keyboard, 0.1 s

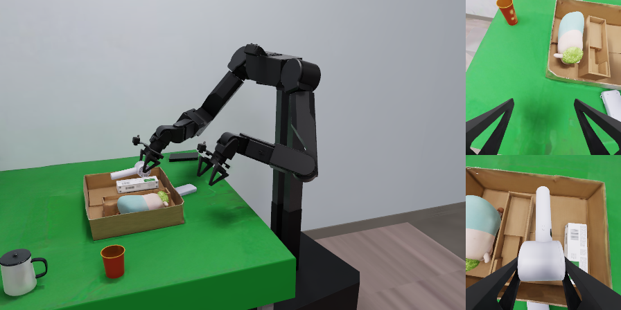R -377 680 1703, -53 81 -26, -44 0 90, 56. L -104 653 1529, -55 77 -32, -50 0 86, 98. Base. Camera 827, 0 34 94, 100 0 0

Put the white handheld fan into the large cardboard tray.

R> a22 f2 s5 e2 x4 L> z2
